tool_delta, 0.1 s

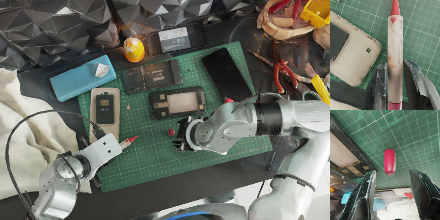R 30 773 75, -40 91 11, -26 1 -97, 37. L -132 782 28, 42 87 27, 55 0 -84, 15. Camera 822, 0 99 17, 100 0 0

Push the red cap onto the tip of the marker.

R500498521501499500499 L500500500500500500485
